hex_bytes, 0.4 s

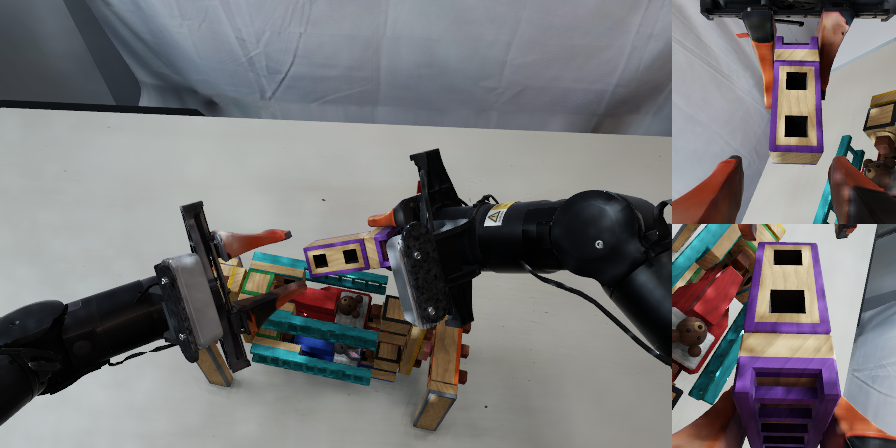R 53 458 284, -62 68 39, -23 -64 73, 31. L -51 456 256, 88 14 45, 25 66 -71, 45. Camera 758, 0 83 55, 100 0 0

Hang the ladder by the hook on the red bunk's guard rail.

8188037FD7F98057EDFFF91580E7F282D85689F6DE
